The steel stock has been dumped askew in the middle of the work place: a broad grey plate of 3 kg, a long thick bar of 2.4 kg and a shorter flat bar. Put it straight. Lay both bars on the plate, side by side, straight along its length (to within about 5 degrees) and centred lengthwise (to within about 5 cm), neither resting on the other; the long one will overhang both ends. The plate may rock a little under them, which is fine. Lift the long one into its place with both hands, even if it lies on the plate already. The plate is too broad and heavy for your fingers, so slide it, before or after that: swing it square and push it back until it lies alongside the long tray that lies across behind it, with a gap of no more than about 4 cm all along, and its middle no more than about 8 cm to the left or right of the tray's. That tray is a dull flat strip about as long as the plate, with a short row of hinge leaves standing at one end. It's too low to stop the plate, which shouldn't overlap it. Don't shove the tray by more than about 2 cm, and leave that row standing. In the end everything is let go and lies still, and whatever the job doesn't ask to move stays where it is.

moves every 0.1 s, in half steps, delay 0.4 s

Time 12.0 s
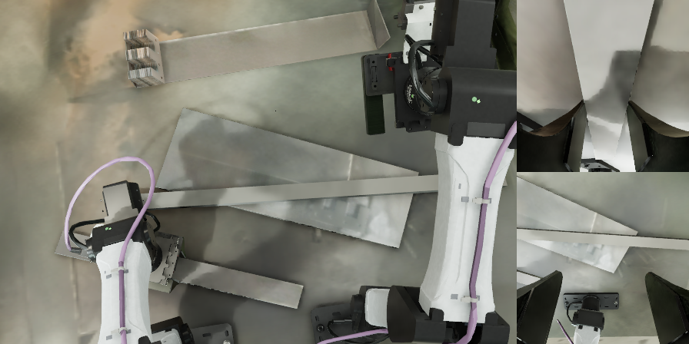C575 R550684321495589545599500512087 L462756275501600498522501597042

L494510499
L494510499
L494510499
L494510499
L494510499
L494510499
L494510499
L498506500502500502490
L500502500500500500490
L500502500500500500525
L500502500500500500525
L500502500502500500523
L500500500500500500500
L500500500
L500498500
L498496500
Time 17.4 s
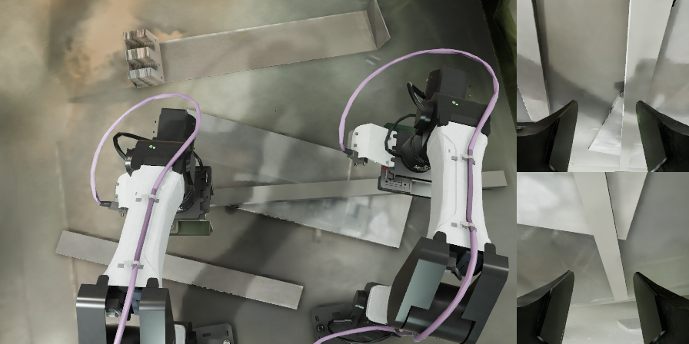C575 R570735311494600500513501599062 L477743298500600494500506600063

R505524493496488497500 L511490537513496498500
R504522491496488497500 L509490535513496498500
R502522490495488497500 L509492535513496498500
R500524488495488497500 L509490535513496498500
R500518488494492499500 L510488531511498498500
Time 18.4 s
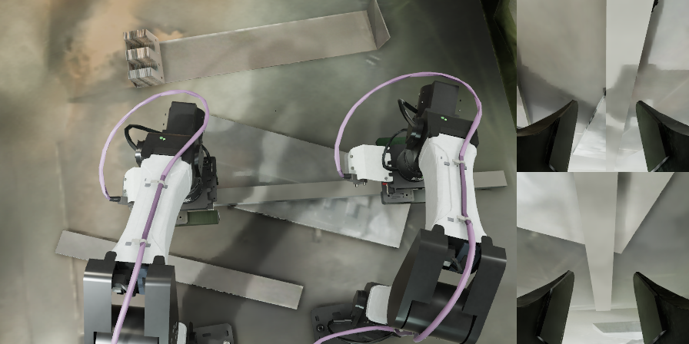C575 R573744312500600502496498600062 L479747303500600495494505600063

R497506485492498500500 L503486517508500500500
R497506485492498500500 L502490509
R496504487494500501500 L500496502
R498504487494500501500 L500496500
R498502487 L500496500
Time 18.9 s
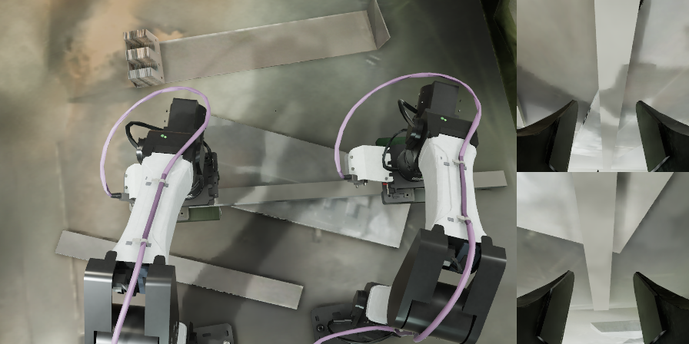C575 R573744313500600502495498600062 L479746306500600498494502600063

R498502489 L500496500
R497500493 L500496500
R499500496 L500496500
L500496500
hold
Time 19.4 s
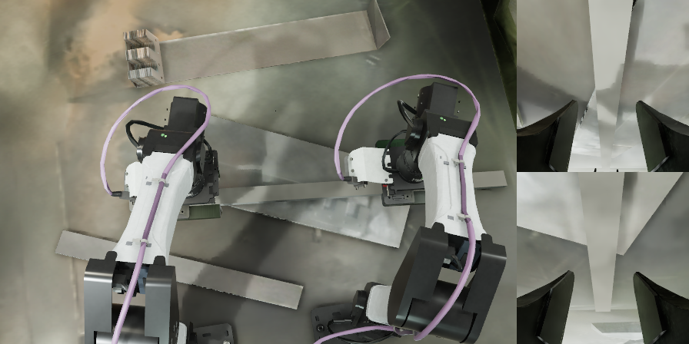C575 R573745312500600500494500600062 L480745306500600499494501600063

hold
hold
hold
R501510504 L500512500
R505518505 L502524500498498500500
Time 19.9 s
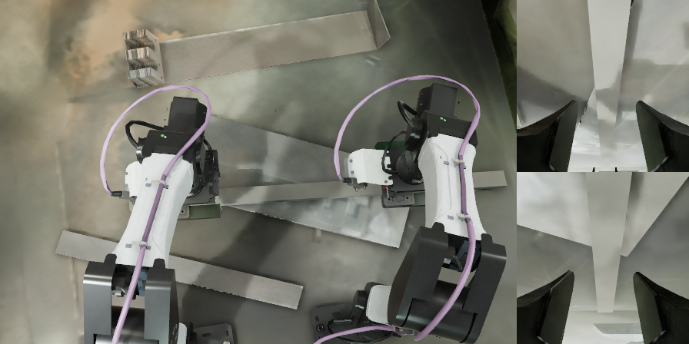C575 R573745311500600499494501600062 L480745307500600500494500600063

R505526507 L502534500
R506526511 L501542494
R506520520508498500500 L500546488492500500500
R508516522511500498500 L499546485492500500500
R508516522511500498500 L498548487490500500500
R508514520511500498500 L499548485490500500500
R508514520511500498500 L499546485490500500500
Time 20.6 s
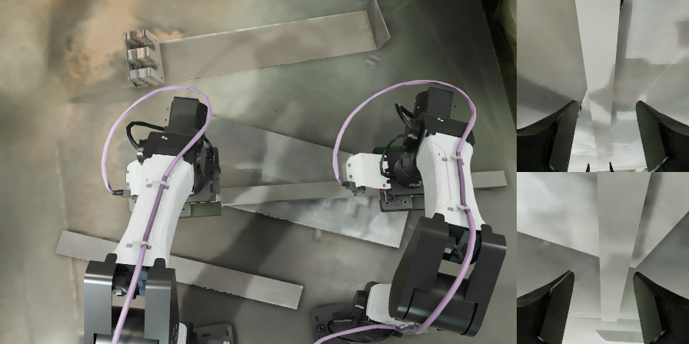C575 R572749309499600494494506600062 L480746308501600503494497600063

R508514522511500498500 L499544484490500500500
R508510522511502498480 L499540484490500500479
R508506520509502498480 L499536484488500500479
R508502520509502498487 L498532481488500500487
R507500514506502499500 L498530481487500502500
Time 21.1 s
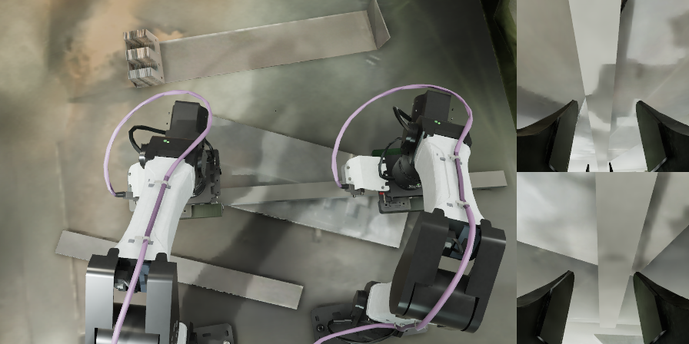C575 R572751309499600495493505600062 L480749309501600504494496600063

R507500514506502499500 L498530481488500500500
R505500513506502499500 L498530481488500500500
R505500513506502499460 L498530481488500500460
R504500511506502499460 L500530482488500500460
R504498499500502498472 L500528492494500501476
R504498501500502498471 L496522489491500502500
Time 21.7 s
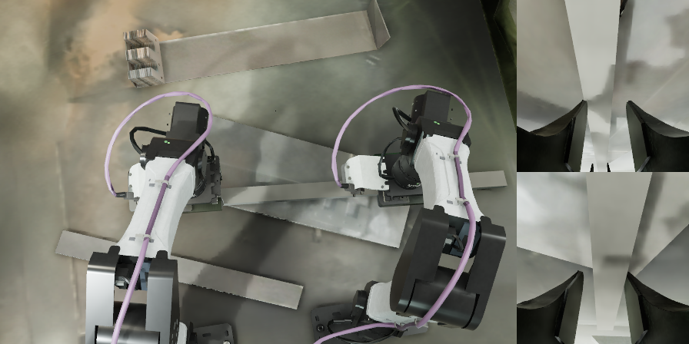C575 R572752310499600496493504600042 L480750309501600505494495600042

R504498501500502498471 L496522491493500503500
R504498501 L496522489491500502500
R504498501 L498522491493500503500
R504498501 L498522489493500503500
R504498501 L498522489491500502500
R504498501 L498522489492500500500
L498522489494500501500
L498522489493500503500
L496522491493500503500
L496522491493500503500
L498522489492500500500
L498522489492500500500
L498522489493500503500
L496522491493500503500
L496522491493500503500
L498522489491500502500
L498522489492500500500
L498522489494500501539
L498522489493500503539
L497522493493500503529
L496522522505500503500
L496522522507500504500
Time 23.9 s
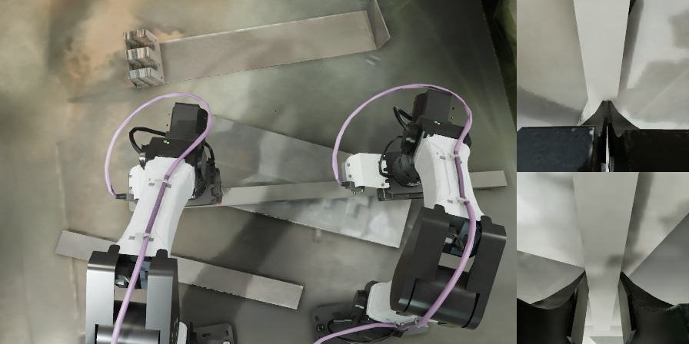C575 R573753312499600499492501600030 L480750307502600502493498600005

L496522522507500504500
L496522522507500504500
L496522522507500504463
L496522522507500504463
L496522511502500502480
L496522491493500503500
L496520491493500503500
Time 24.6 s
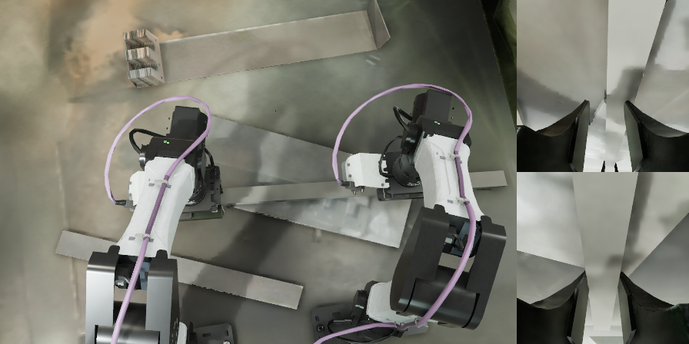C575 R573753312499600499493501600030 L481750304502600497494503600029

L498520491493500503500
L498522491493500503500
L498520491493500503500
L498520491493500503500
L498520491493500503500
L498520491493500503500
L496522491493500503500
L498520491493500503500
L498520491493500503500
L498504491493500503500
L498488491493500503500
L498488491493500503540
L498490491493500503540
L496490497496500501540
L496492522508500502524
L495492525510500502519
L495494536514500503509
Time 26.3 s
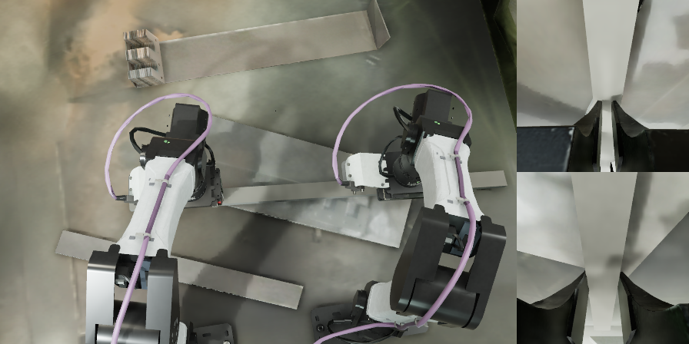C575 R573753312499600499493501600030 L480750305502600498494502600024

L495496544518500504500
L495496544518500504500
L493496544518500504500
L493502544518498504500
L493508544518498504500
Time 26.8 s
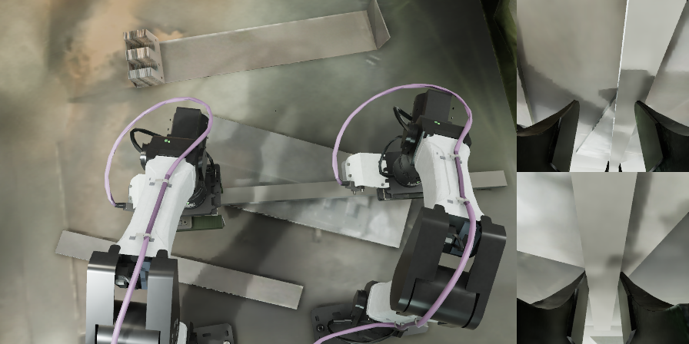C575 R573753312499600499493501600030 L481750301502600491494509599059

L495512544518500504500
L493518544518500504500
L493524544518500504500
L493526544518498504500
L495530544518500504500
L495530544518500504500
L493530544518500504500
L493530544518498504500
L493530544518498504500
L495530544518500504500
L495530544518500504500
L493528544518500504500
L493530544518498504500
L495508534518498504500
L496486522518500504500
L495474527518498504500
L495464534516498503500
L495466536514500503500
L493466533512500502500
L493474523507500504500
L491480513505500505500
L492482511
L492482509
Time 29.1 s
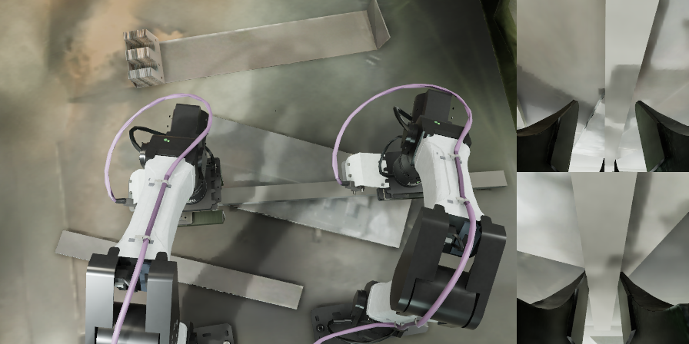C575 R573753312499600499493501600030 L481748304503600497494504600061

L492482509
L492482509
L493484507
L494488499
L497494493
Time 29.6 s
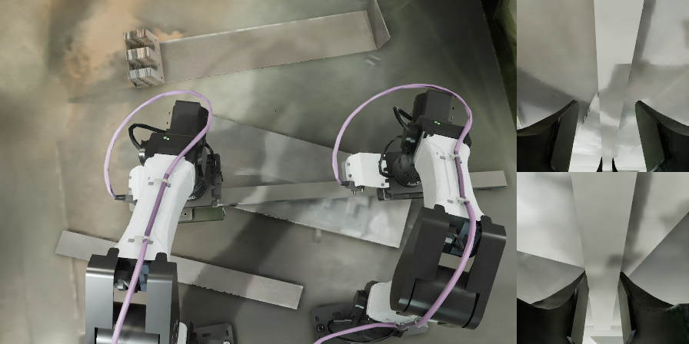C575 R573753312499600499493501600029 L481747306502600498494502600061

L499496494
L499496496
L500496500
L500496500
L502496502
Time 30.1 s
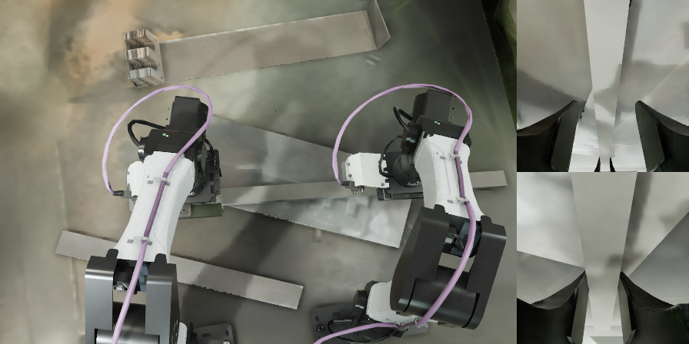C575 R573753312499600499493501600029 L480746307501600499494501600061

L502496502
L502496502
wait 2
L500512500
L500522500
L500526500
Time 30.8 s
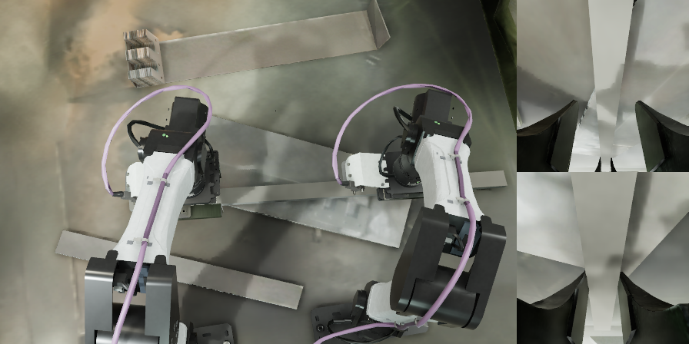C575 R573753312499600499493501600029 L480745306500600499494501600061

L502532500
L500538500
L500540498
L500540498
L500542498
L500544498
L500542498
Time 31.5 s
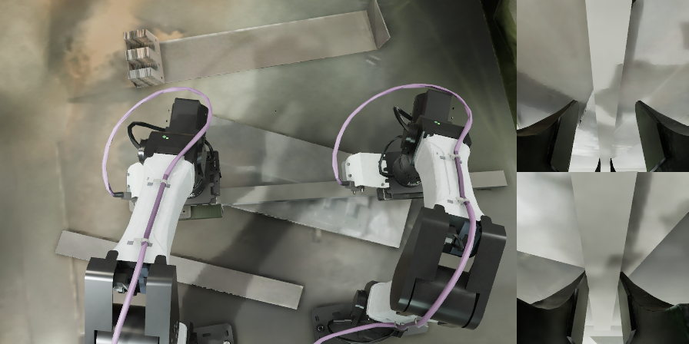C575 R573753312499600499493501600029 L480746307500600500494500600061

L501542496
L501538496
L499536494494500499500
L500536492494500499500
L500534492492500498500
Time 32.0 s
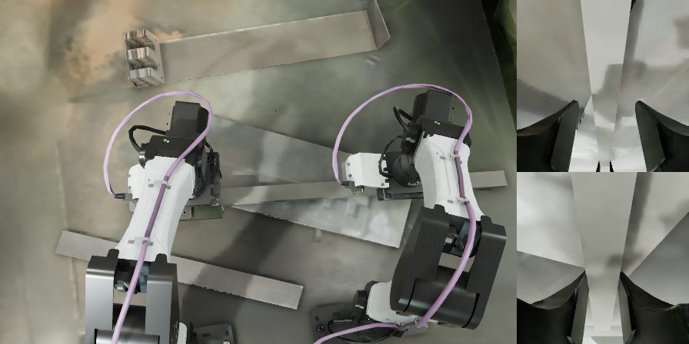C575 R573753312499600499493501600029 L480748307501600502494498600061

L502534490492500498500
L501526494
L503514496
L502504500
hold
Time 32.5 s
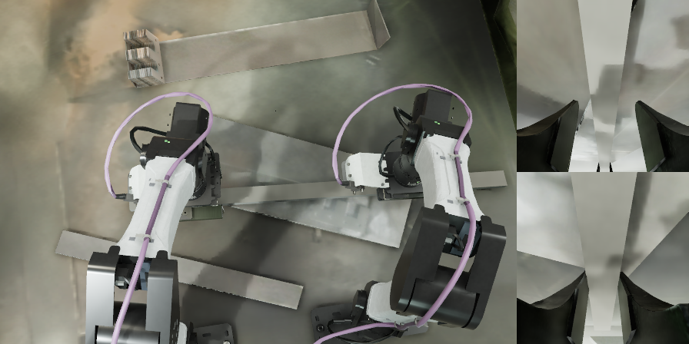C575 R573753312499600499493501600029 L480751307501600501494499600061

hold
hold
hold
L500502498500500500460
L500502498500500500460
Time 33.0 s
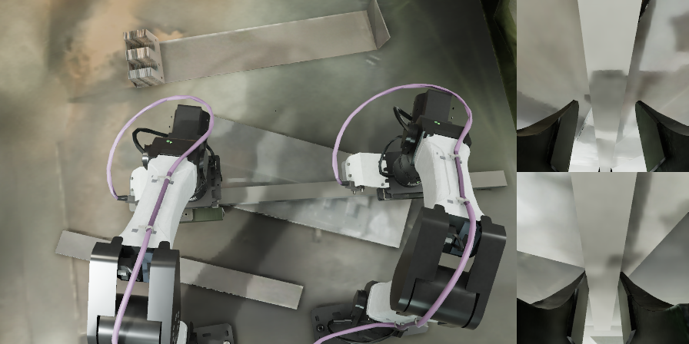C575 R573753312499600499493501600029 L480753307500600500494500600061

L500500498500500500460
L501500496498500500471
L501500496498500500471
L501500496498500500471
hold
